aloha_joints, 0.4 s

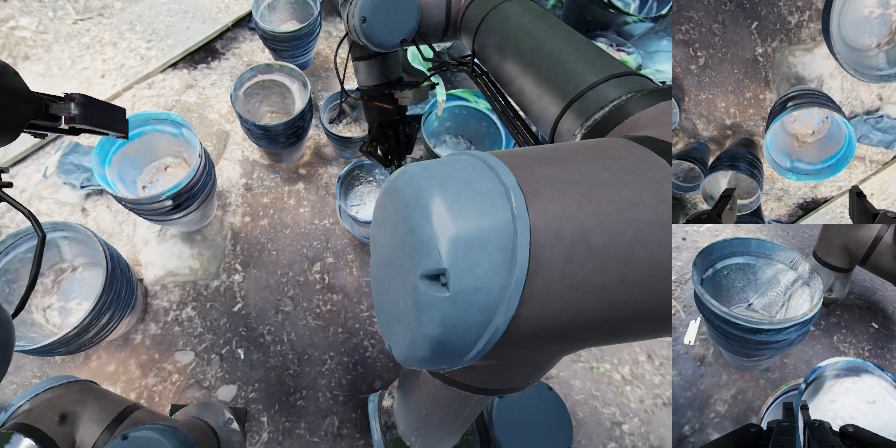R joints 99 -71 92 -72 -99 -31, 419 -154 170, -61 -15 -78, -50 84 23, 6. L joints 72 -125 112 -101 -82 -15, 376 246 442, 44 -6 -90, 16 99 1, 87. Camera 79 -12 789, 38 -3 -92, -12 -99 -2
[1.265, -2.189, 1.957, -1.766, -1.429, -0.263, 0.99, 1.733, -1.244, 1.605, -1.261, -1.724, -0.547, 0.07]

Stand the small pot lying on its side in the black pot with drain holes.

[1.265, -2.189, 1.957, -1.766, -1.429, -0.263, 0.99, 1.734, -1.215, 1.656, -1.340, -1.724, -0.545, 0.00]
